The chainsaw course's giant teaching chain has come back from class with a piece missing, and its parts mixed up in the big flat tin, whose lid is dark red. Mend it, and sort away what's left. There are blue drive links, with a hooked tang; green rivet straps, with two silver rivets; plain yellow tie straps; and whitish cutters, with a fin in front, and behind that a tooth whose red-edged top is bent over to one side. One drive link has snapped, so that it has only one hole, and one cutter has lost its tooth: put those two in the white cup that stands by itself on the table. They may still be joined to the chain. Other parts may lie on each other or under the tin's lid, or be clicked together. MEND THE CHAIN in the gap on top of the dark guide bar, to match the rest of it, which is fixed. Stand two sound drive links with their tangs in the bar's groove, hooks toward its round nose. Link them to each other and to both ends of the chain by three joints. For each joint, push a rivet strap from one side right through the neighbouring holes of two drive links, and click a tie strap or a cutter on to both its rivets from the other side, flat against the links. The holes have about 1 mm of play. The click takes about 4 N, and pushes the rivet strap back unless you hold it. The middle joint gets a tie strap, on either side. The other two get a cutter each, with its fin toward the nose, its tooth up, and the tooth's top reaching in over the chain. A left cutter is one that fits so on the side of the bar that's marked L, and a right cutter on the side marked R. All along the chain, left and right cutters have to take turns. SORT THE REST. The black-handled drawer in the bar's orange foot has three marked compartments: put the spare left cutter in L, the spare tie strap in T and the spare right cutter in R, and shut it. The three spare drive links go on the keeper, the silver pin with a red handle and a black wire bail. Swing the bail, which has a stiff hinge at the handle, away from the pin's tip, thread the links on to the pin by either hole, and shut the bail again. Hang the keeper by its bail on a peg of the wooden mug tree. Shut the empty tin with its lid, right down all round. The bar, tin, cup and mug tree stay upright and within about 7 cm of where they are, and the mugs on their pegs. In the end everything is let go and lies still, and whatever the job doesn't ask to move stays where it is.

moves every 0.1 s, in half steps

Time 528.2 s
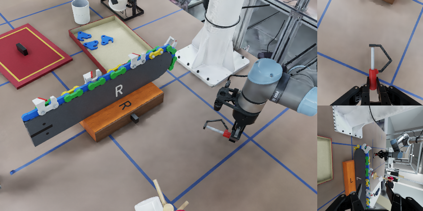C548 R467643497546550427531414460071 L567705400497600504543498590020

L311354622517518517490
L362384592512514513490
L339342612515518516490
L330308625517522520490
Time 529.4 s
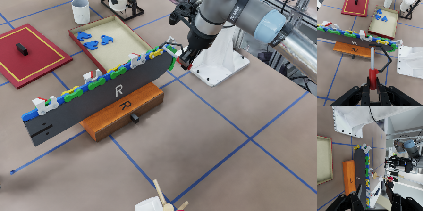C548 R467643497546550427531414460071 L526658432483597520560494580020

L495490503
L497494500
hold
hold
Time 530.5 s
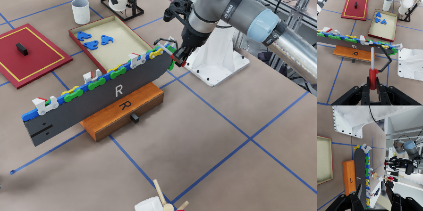C548 R467643497546550427531414460071 L518658435481596522562494578020

L267520658516530527490
L306512634513526522490
L296502651516528524490
L303492660516528524490
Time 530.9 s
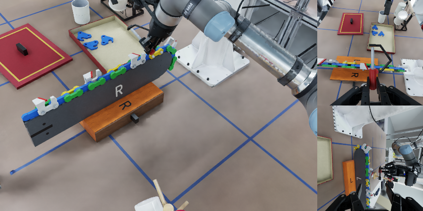C548 R467643497546550427531414460071 L493660452474592530571497570020

L311484662516528524490
L345482638513524519490
L395486599509516514490
L438490562506510508490
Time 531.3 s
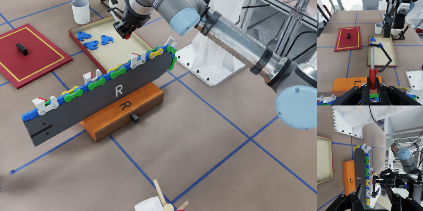C548 R467643497546550427531414460071 L474658468470587538578499563020

L467496535503504505490
L486498519
L494500510
L496502507
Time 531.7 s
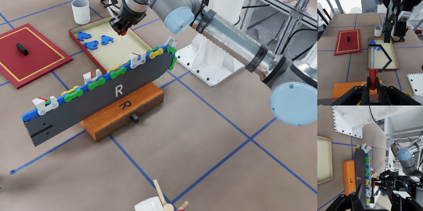C548 R467643497546550427531414460071 L471657471469586539579500562020

L499502504
hold
hold
hold
hold
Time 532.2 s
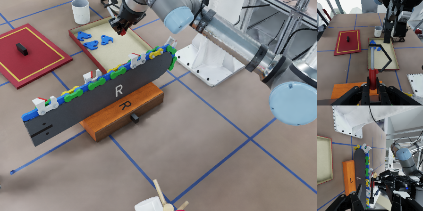C548 R467643497546550427531414460071 L471657472469586539579500562020

R505508494497500497460
R509516487495498496460
R514520481494498492460
R516524479494498492490
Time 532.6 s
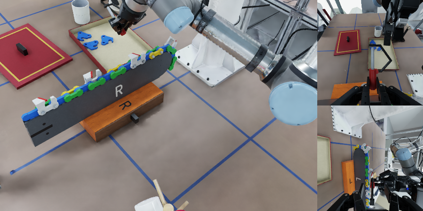C548 R468644496547549426530413461061 L471657472469586539579500562020

R517522478495498493460
R517520478495500496474
R517518478497500497488
R516516479498500499489
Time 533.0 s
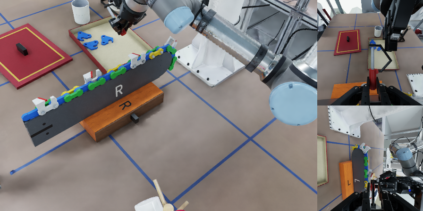C548 R470646493548546425528411463023 L471657472469586539579500562020

R514514481500500500494
R513512482
R510510485
R509510487
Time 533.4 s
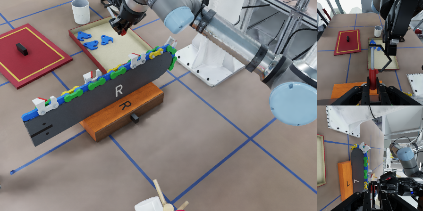C548 R471647491548546425528411463020 L471657472469586539579500562020

R509510487
R508510488
R509508489
R508508491
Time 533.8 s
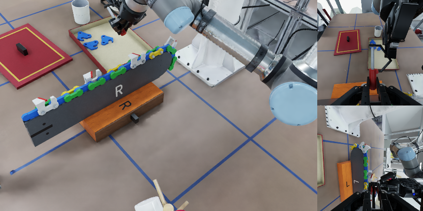C548 R472648490548546425528411463020 L471657472469586539579500562020

R508508491
R507508492
R505506491
R505506491
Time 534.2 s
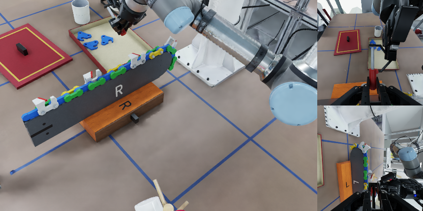C548 R473649489548546425528411463020 L471657472469586539579500562020

R504506493
R505506494
R505506494
R505506494
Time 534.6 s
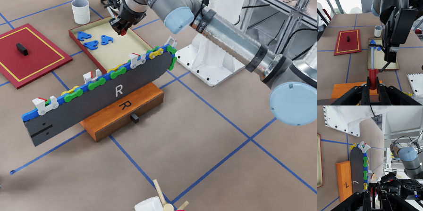C548 R473649488548546425528411463020 L471657472469586539579500562020

R505506494
R505506494
R505506494
R505506494
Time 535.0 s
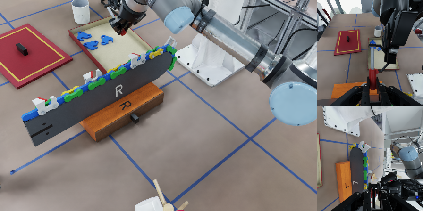C548 R474650487548546425528411463020 L471657472469586539579500562020

R504504495
R503504497
R501504498500500500480
R501504498500500500480
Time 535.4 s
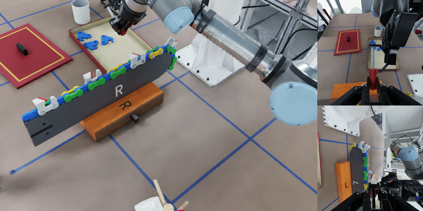C548 R474650487548546425528411463020 L471657472469586539579500562020

R501502498500500500480
hold
R500500500498500499490
R500500500498500499494
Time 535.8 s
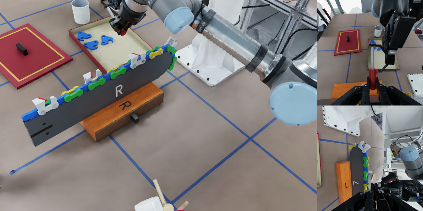C548 R474651487548546425528411463006 L471657471469586539579500562020

R500500500498500499494
R502500501500500500494
hold
hold
hold
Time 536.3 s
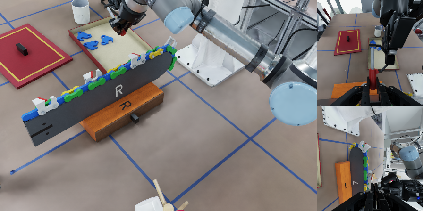C548 R474651487548546425528411464006 L471657471469587539578500562020

hold
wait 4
R504500498496512505494
R508502497492524509494
R511504494488536514494
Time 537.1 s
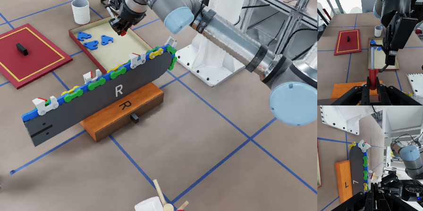C548 R475651486544545423528411464006 L471658471469587539578500562020

R512506492487542518494
R510504495490536515494
R510502495490536515494
R507502495490534515494
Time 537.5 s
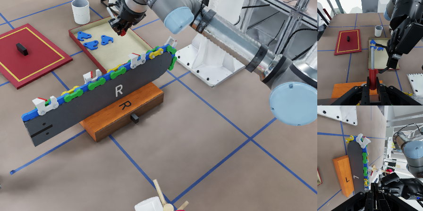C548 R476652485530544415528411464006 L470658471469587539578500562020

R507502495491532513494
R507502495491532513494
R505502494491530513494
R504502495491528511494
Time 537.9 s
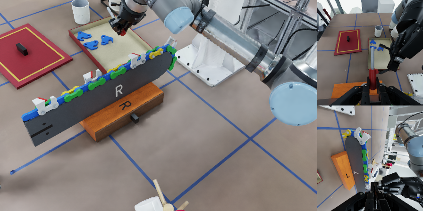C548 R477653485514541410528411464006 L471657471469587539578500562020

R504502495491526511494
R502502494492524509494
R502502494494522510494
R501502496495520509494
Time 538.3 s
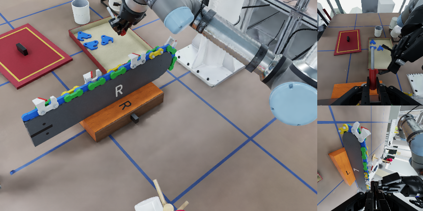C548 R478653484505539408528411464006 L471657471469586539579500562020

R501502496495520509494
R501500496495520509494
R501500496495516506494
R500500494493516508494
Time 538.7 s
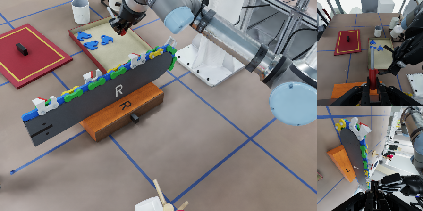C548 R479653483495537407528411464006 L471657472469586539579500562020

R500500494493516508494
R500502494493518508494
R500502494493518508494
R500502494493520508494
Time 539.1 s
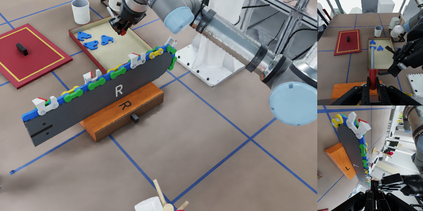C548 R479654483488534407528411464006 L471657472469586539579500562020

R500502494496518507494
R498500496498514506494
R497500497499508504494
hold
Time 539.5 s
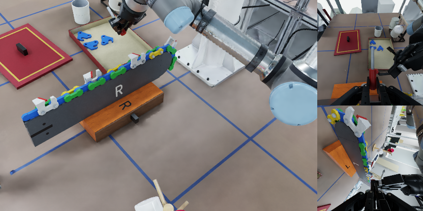C548 R479654482481532407528411464006 L471657472469586539579500562020

hold
hold
hold
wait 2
R497498500500502500516
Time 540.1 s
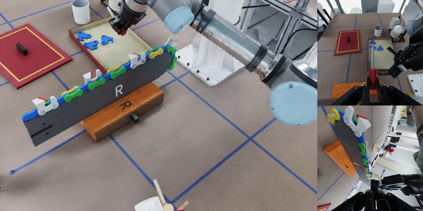C548 R479654482481532407528411463006 L471657472469586539579500562020

R496498499500502500516
R501496511500502500516
R506492521500502500516
R513490530498500499511
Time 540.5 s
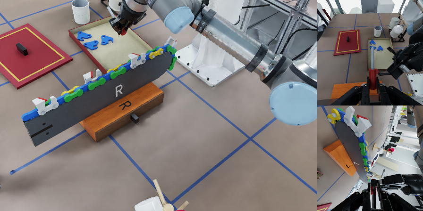C548 R479654483480532407528411463022 L471657472469586540579500562020

R517488539
R518486540
R519486543
R519484543
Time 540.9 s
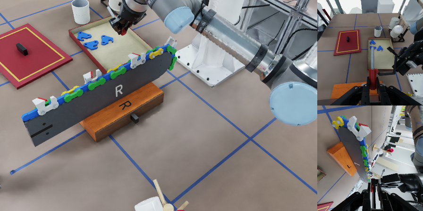C548 R482653488481532407528411464022 L471657472469586540579500562020

R517484541
R516484540
R512486535
R505484531
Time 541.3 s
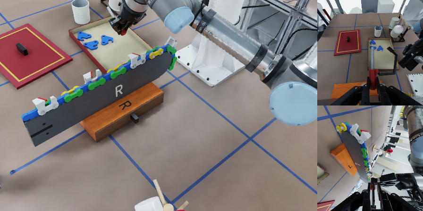C548 R484651492481532407528411464022 L471657472469586539579500562020

R497482524
R492480522
R489480519
R488480516
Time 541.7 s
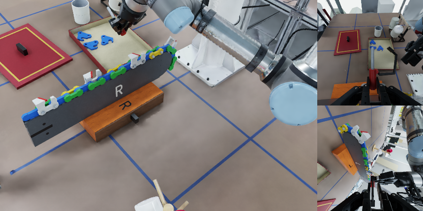C548 R483649495481532407528411464022 L471657472469586539579500562020

R490482515
R490484515
R489484512
R491486511
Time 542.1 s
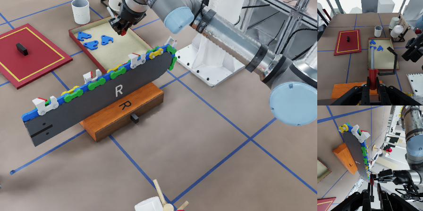C548 R482648497481532407528411464022 L471657472469586539579500562020

R491486511
R492488509
R493488508
R493490508
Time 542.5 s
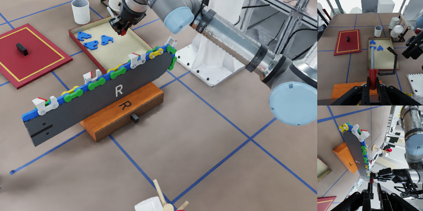C548 R481647498481532407528411464022 L471657472469586539579500562020

R495490506
R495490506
R495490506
R495490506
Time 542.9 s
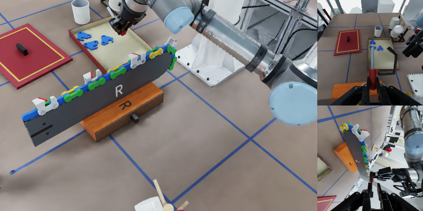C548 R481646499481532407528411464022 L471657472469586539579500562020

R495492506
R495492506
R493492505500500500540
R493492505500500500540
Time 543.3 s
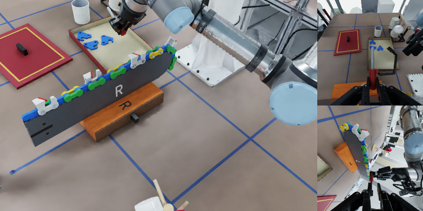C548 R481645499481532407528411464022 L471657472469586539579500562020

R493490505500500500540
R495490506500500500540
R496492505500500500540
R497494503500500500531
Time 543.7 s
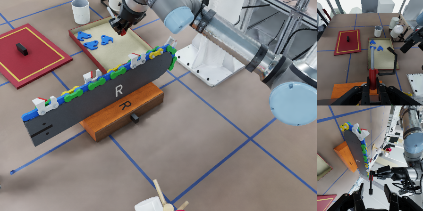C548 R480645500481532407528411464062 L471657472469586539579500562020

R499496502500500500516
R497496500500500500516
R497496500500500500510
hold
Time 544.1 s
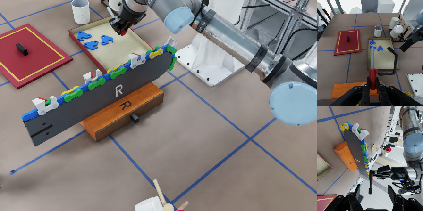C548 R480644500481532407528411464078 L471657472469586539579500562020

hold
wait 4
R497500503502500494500
R492500509506502487500
R484500515511504478500
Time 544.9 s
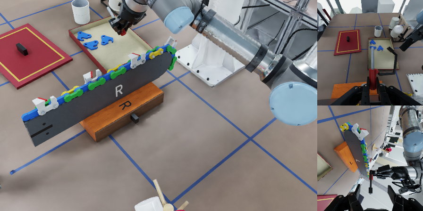C548 R479644501481533408526411463078 L471657472469586539579500562020

R477500523518506470500
R470502532523510464500
R465504541527514460500
R459506550531520455500
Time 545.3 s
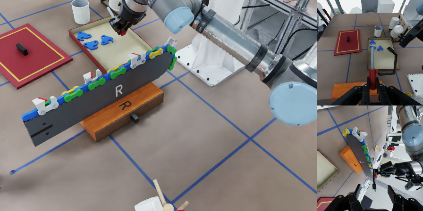C548 R476644504483544412512412454078 L471657472469586539579500562020

R456506557532524457500
R455506561534528458500
R457504561530530462500
R463502555528528468500
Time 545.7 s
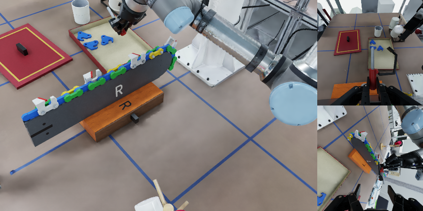C548 R471645510484556419494418444078 L471657472469586539579500562020

R472502544520522477500
R482500530513516485500
R490500518508510491500
R495500509504504495500
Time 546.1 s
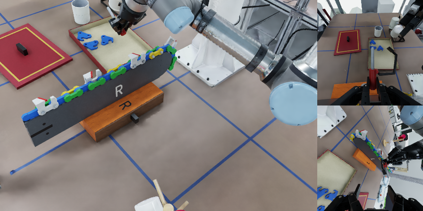C548 R468645515482564426481424438078 L471657472469586539579500562020

R497500503
hold
hold
hold
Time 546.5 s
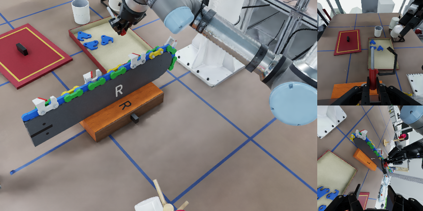C548 R468645515482565426480424438078 L471657472469586539579500562020

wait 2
R500508503501502498500
R499534507507504495500
R495574514518510489500
R489620525529518482500
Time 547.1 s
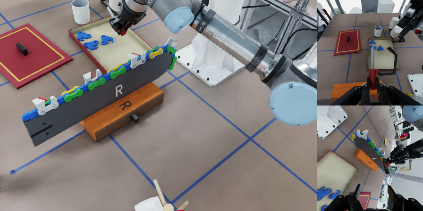C548 R468649516483568428477426436078 L471657472469586539579500562020

R478664537541528475500
R467698553552542468500
R452722567561556463500
R439730582570572460500
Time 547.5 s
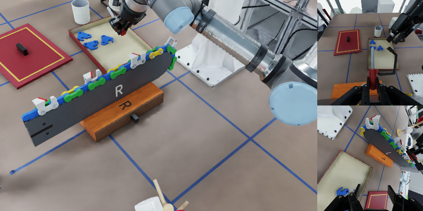C548 R465667520483580443463441429078 L471657472469586539579500562020

R429724594572586460500
R423706600574600458500
R425680602571608461500
R430648596568614464500
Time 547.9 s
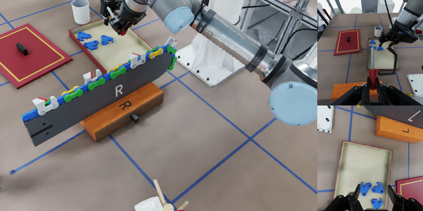C548 R456696533484597481426475438078 L471657472469586539579500562020

R439616585562612469500
R450586570554604475500
R464558554545588481500
R474538536533566486500
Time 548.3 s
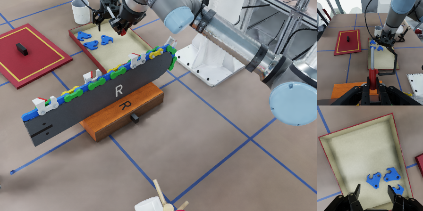C548 R449708542492599507405495469078 L471657472469586539579500562020

R486522522521544491500
R492512512512526495500
R495506506507514498500
R497504503503506500500
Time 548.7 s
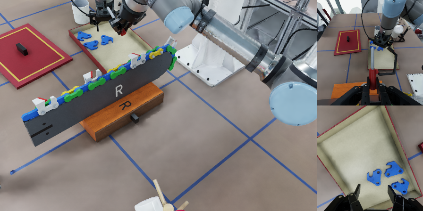C548 R448710544498599517401500486078 L471657472469586539579500562020

hold
hold
hold
hold
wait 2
